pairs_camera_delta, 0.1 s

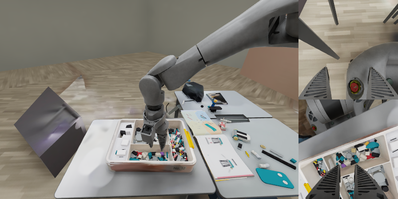R 36 221 571, 7 82 57, -93 -15 34, 43. L -241 603 545, 0 63 77, 100 1 -2, 119. Base. Camera 590, 0 -86 -50

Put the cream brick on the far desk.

R: position x=+2 y=+1 z=+2 grip=+2 | L: position x=+0 y=+0 z=+0 | base forward=+0 left=+0 turn_left=+0.0
